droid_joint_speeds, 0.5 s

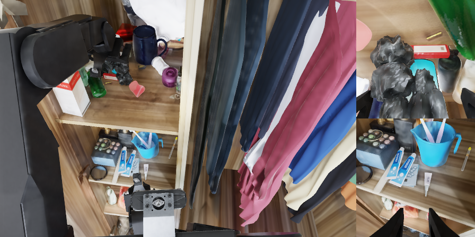R joints -18 0 79 -101 22 -69 72, 335 79 145, 87 13 -48, 15 -99 1, 25. L joints -43 -177 11 67 -11 3 47, 611 154 481, 41 -9 -91, 22 98 0, 95. Camera -85 -9 977, 66 -6 -75, -5 -100 3

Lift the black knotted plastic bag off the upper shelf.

[0.00, 0.00, 0.00, 0.00, 0.00, 0.00, 0.00, 0.73, 0.01, 0.01, 0.01, 0.02, -0.01, -0.01, -0.02, 0.03]
